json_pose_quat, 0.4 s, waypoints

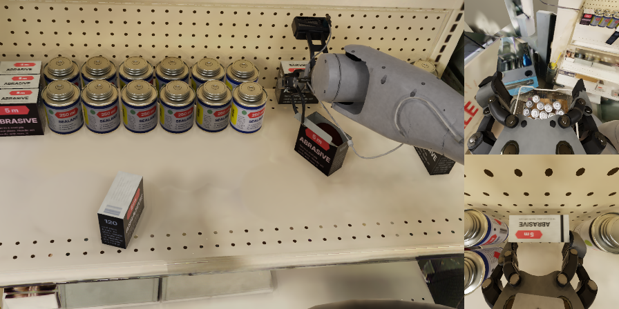R 505 -659 56, 56 -52 -64, -69 -72 -1, 94. L 360 444 180, 88 -38 -27, -40 -92 0, 121. Camera 145 136 706, 38 -59 -72, -78 -62 9
{"right": {"position": [0.505, -0.659, 0.056], "rotation": [0.151, 0.840, -0.341, 0.393], "gripper": 0.094}, "left": {"position": [0.360, 0.444, 0.180], "rotation": [0.123, 0.781, -0.160, 0.591], "gripper": 0.121}}

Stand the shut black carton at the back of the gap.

{"right": {"position": [0.515, -0.668, 0.047], "rotation": [0.151, 0.841, -0.342, 0.390], "gripper": 0.110}}
